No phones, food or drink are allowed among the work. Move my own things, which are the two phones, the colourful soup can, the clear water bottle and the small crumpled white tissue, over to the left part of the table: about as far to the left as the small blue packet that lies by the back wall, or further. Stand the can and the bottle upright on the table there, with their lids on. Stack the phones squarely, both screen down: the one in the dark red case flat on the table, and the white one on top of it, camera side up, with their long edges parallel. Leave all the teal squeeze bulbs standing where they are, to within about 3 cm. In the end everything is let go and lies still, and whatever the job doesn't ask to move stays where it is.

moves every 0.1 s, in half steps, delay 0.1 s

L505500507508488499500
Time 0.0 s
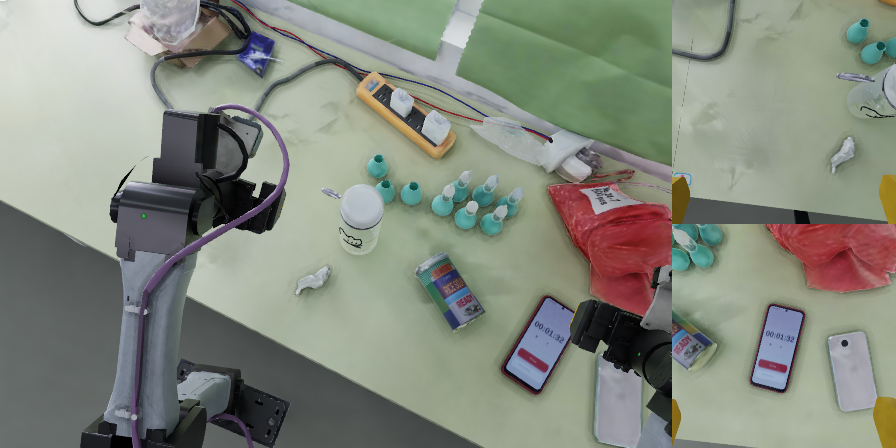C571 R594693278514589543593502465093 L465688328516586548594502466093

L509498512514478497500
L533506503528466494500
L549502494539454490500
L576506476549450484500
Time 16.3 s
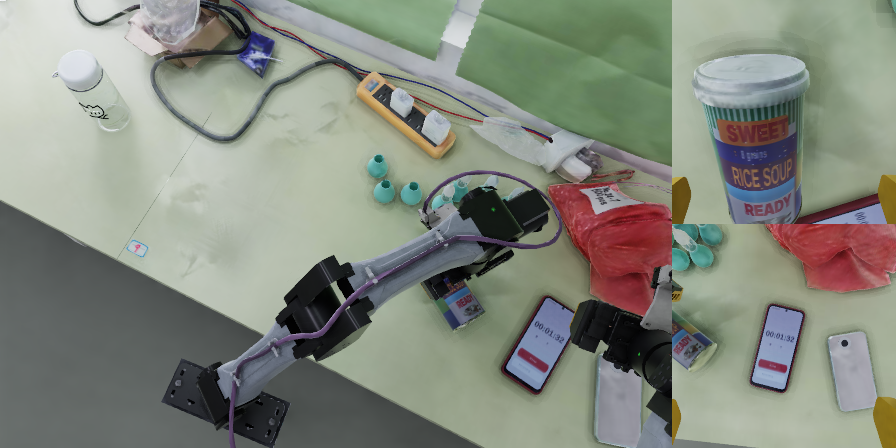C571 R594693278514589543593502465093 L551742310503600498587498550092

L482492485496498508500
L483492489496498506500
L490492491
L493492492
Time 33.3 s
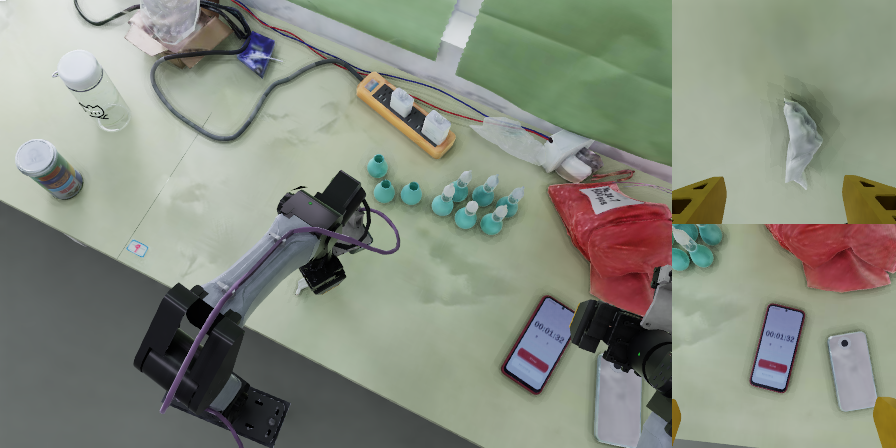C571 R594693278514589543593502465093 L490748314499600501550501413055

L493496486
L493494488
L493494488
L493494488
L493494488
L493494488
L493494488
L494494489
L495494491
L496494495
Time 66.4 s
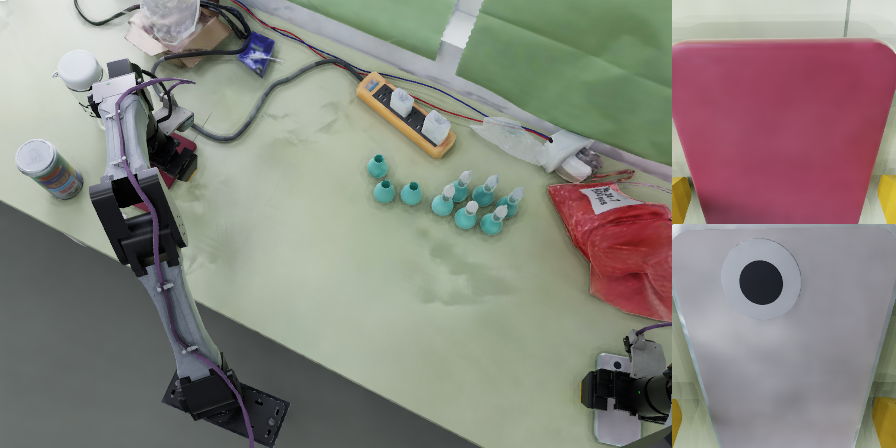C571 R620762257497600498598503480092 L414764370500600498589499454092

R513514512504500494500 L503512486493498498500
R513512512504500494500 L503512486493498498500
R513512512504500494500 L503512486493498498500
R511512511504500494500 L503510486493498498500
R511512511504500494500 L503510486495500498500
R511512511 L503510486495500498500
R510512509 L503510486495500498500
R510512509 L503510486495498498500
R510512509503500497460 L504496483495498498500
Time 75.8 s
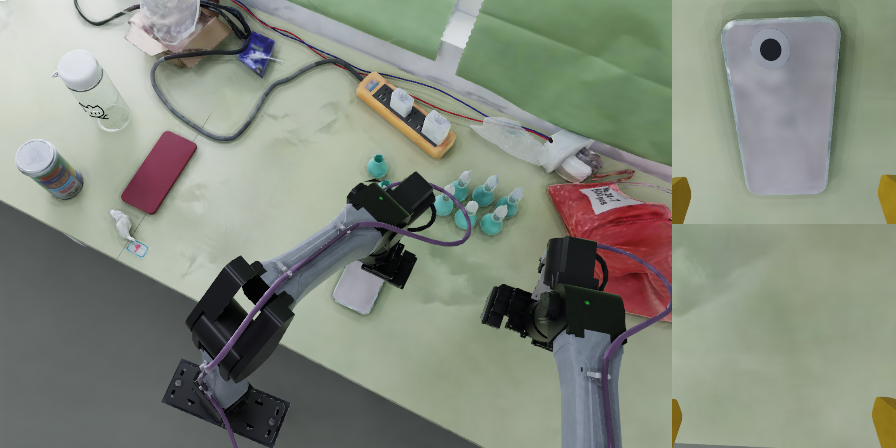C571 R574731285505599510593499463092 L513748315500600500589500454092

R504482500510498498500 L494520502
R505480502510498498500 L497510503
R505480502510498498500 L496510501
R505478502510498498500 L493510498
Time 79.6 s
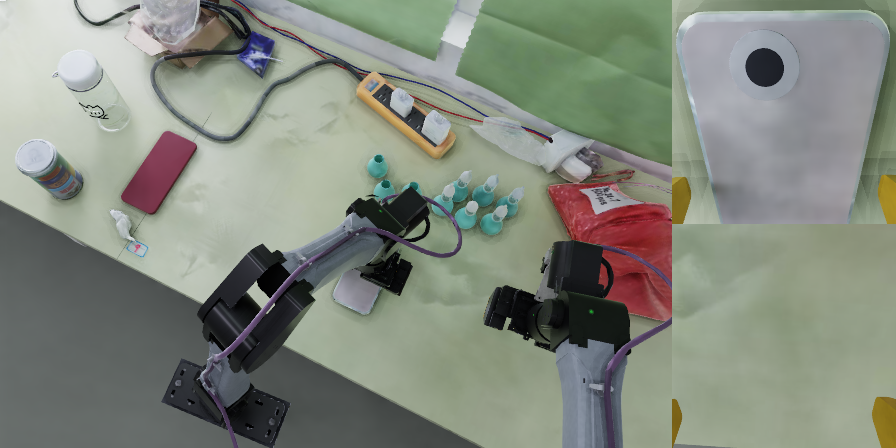C571 R574729285506599515593500464092 L513761315500600500590500456092

L494526496
L492520496
L492514496
L492514495
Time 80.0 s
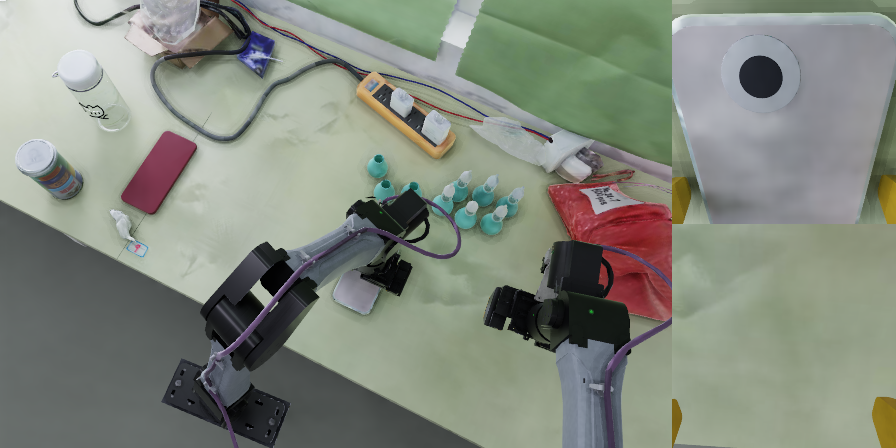C571 R574729285506599515593500464092 L513763315500600500590500456092

L492514495
L492514495
L492514495
L492514495
L492514495
L492514495497500503460
L492514495497500503460
L490514495498500505460
L490514495498500505460
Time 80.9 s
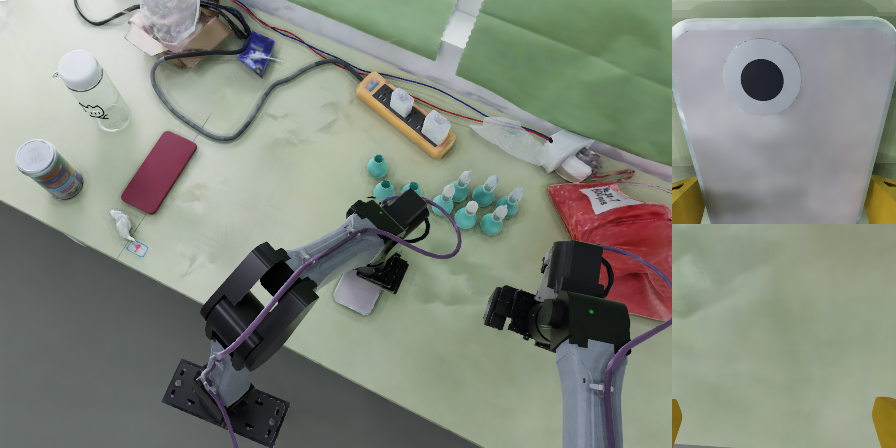C571 R574729285506599515593500464092 L514763316501600500590500456075

L482500487495500508460
L473486480490502512490
L465448485492506512490
L456410491491510510490
L426402524496512506490
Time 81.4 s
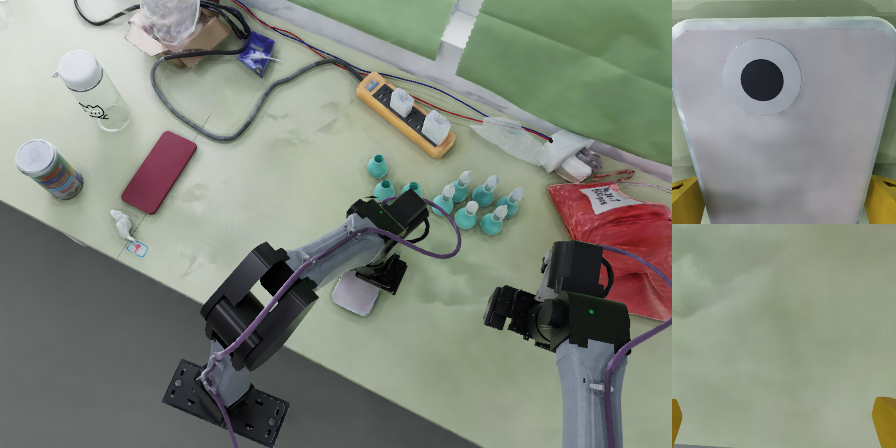C571 R574729285506599515593500464092 L512762314498600498589501455075

L398402557505514496490
L365422574507512495490
L352444572506514498490
L350464560501518502490
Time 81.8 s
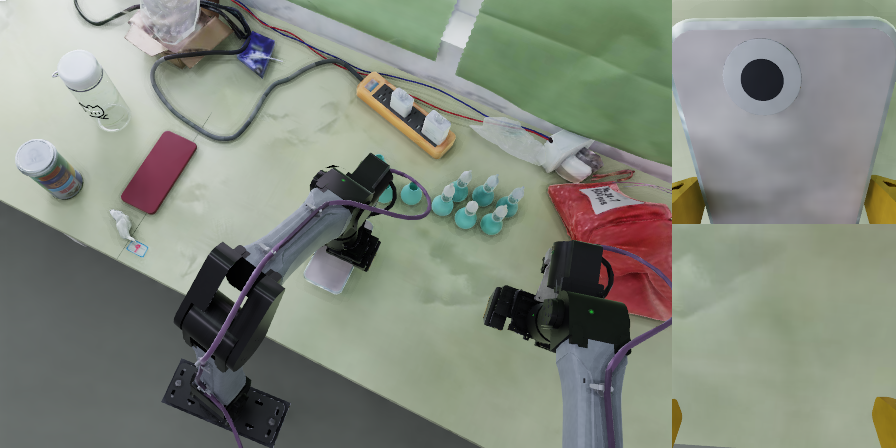C571 R574729285506599515593500464092 L498753325499600499590500456075

L351472552499520503490
L350474550499520503490
L353472553499518503490
L357470558498518501490
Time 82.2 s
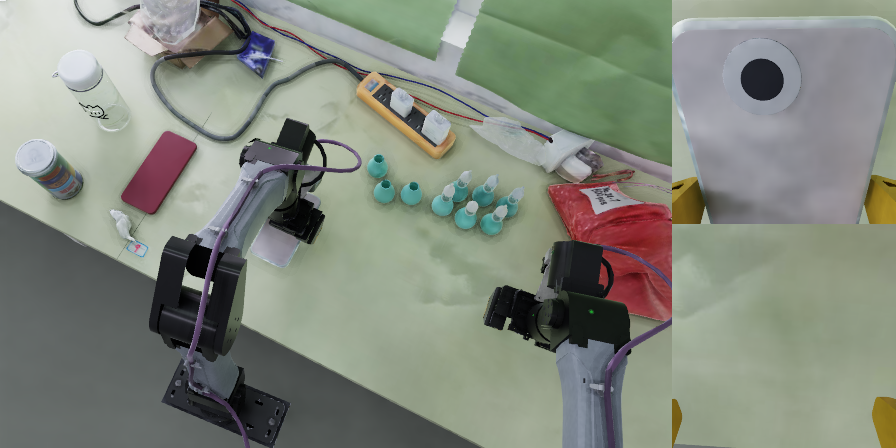C571 R574729285506599515593500464092 L474751335500600498590499456075

L359474563498518501490
L360484559494518502490
L361488550492516501490
L364486547490516502490
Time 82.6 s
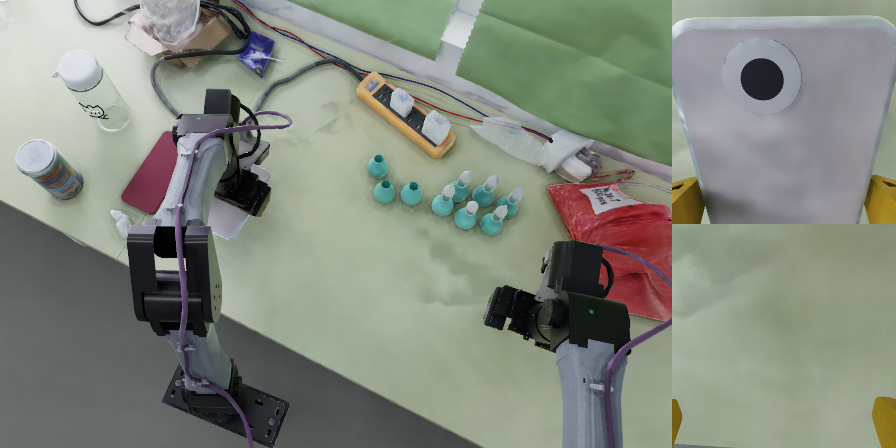C571 R574729285506599515593500464092 L450749348500600500589499455075

L363482545489514500490
L361484552492512501490
L360486554494510500490
L381514547498508501490
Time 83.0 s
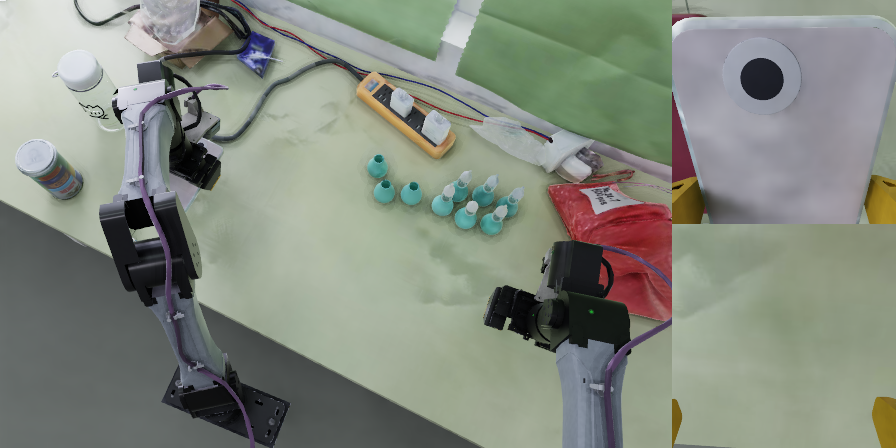C571 R574729285506599515593500464092 L428749361500600500589500455075

L404538536499506503490
L448550509496506501490
L476548505496506501490
L490528502499506503490
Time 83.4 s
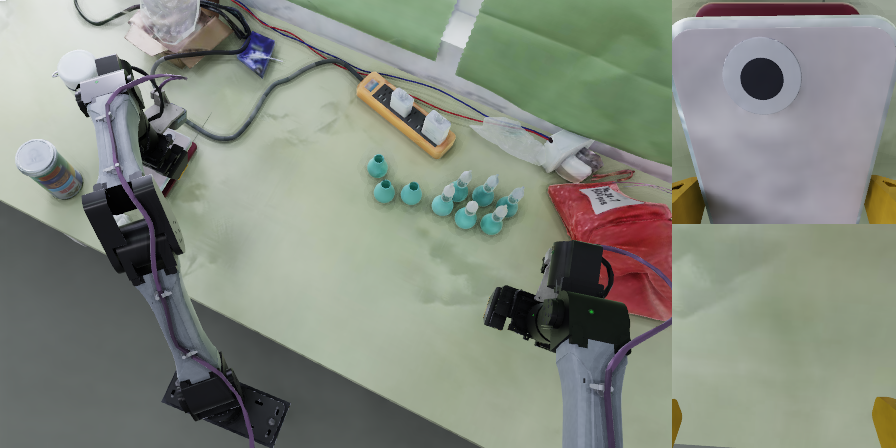C571 R574729285506599515593500464092 L413756367501600499590499456075

L493520498
L493522494
L495522491496504501490
L494510496
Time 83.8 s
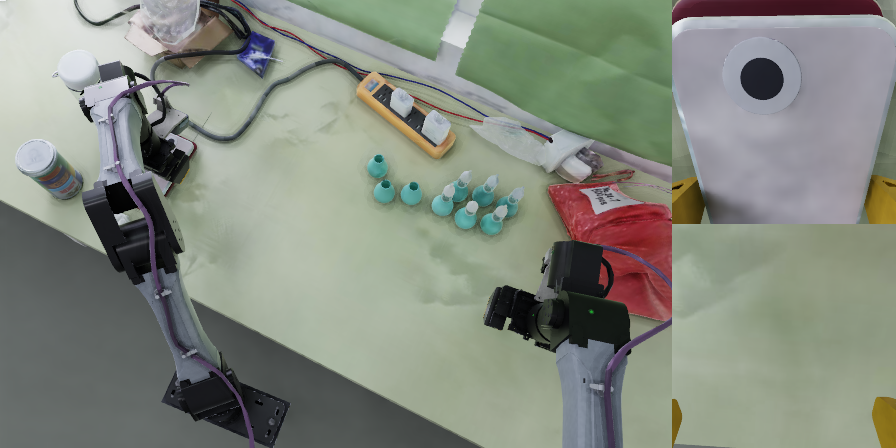C571 R574729285506599515593500464092 L413760366501600499590499455075

L493504498
L493504498
L493504498
L493504498
L493504498
L493504498
L495504498
L496504500
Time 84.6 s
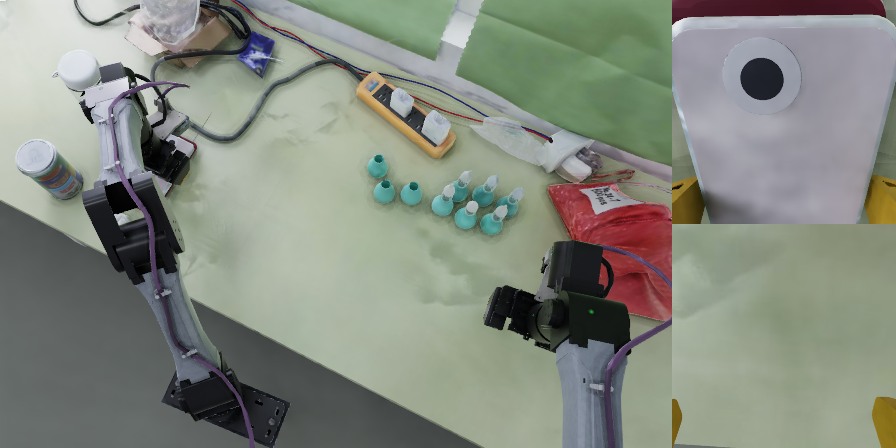C571 R574729285506599515593500464092 L413761366501600499589499455075

L497504499
L497504499
L497504499
L497504499
L497504499
L497504499
L499504498
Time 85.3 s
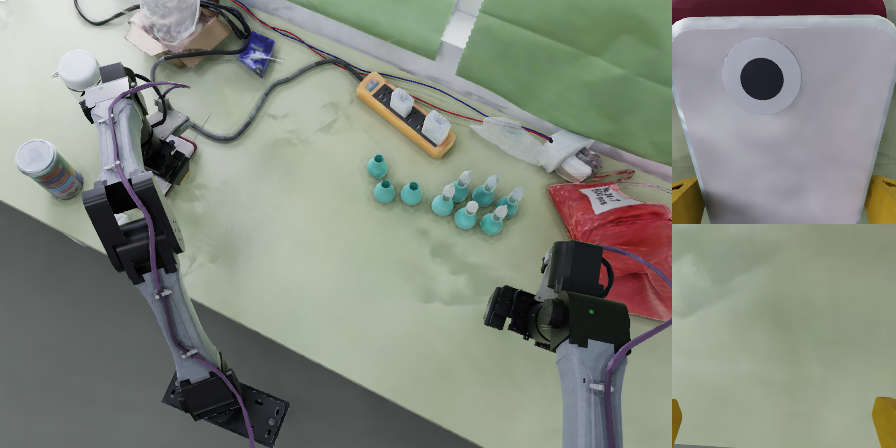C571 R574729285506599515593500464092 L413761366500600499589499454075

L499504498
L499504498
L499504498
L499504498
L499504498
L499504498
L499504498
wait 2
L500504500500500500518
L500502500500500500518
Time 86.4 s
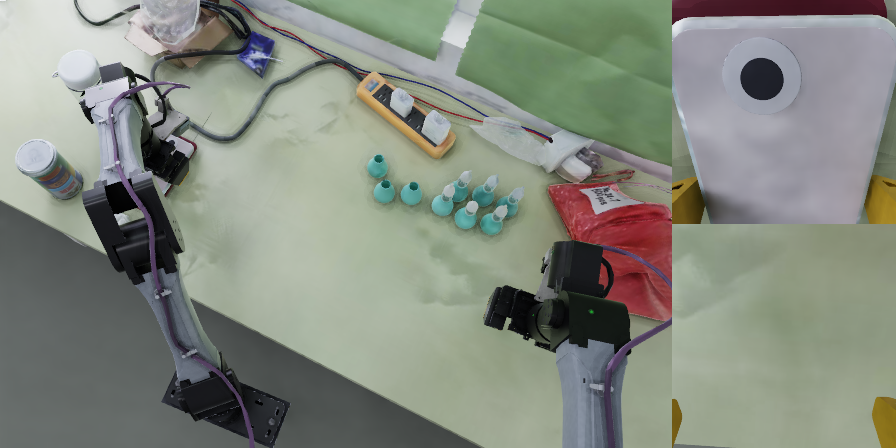C571 R574729285506599515593500464092 L413761366500600499588499453076

L500502500500500500516
hold
L505484485492500496500
L509470473488500496500
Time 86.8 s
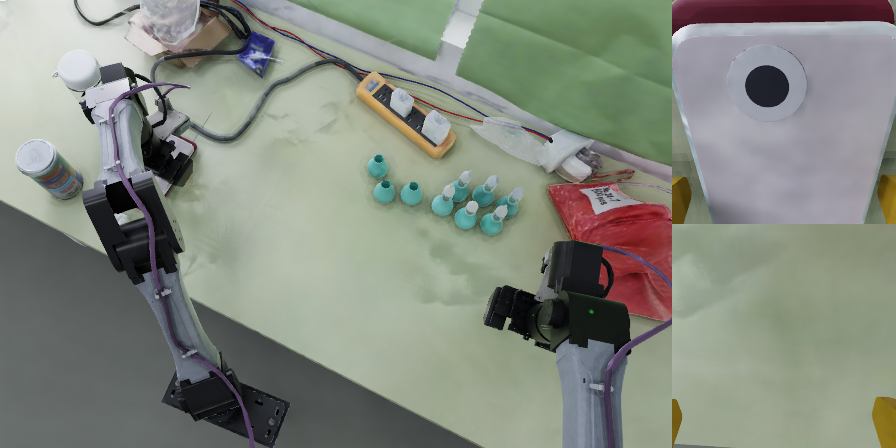C571 R574729285506599515593500464092 L413761367500600499588500453092

L508430480492496496500
L505392492499492496500
L496356501525474497500
L490342497541458495500
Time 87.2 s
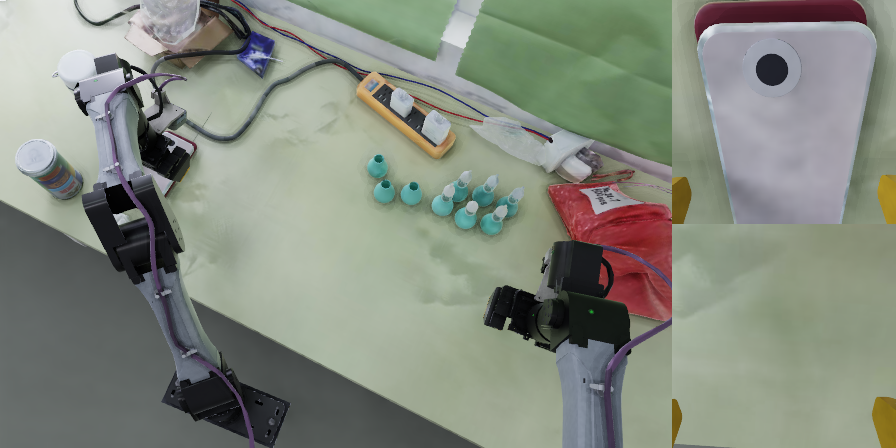C571 R574729285506599515593500464092 L412753368499600500589501454092

L488348473552442491500
L480336480568434494500
L482340479575432495500
L484352485577434495500
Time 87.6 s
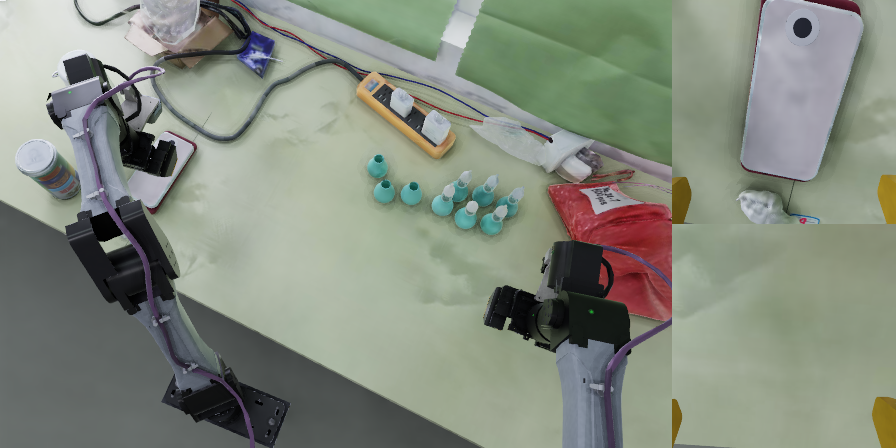C571 R574729285506599515593500464092 L410738361498599516597505477092

L486364484576436493500
L483368483574436494500
L485372482570442493500
L487374481567448496500
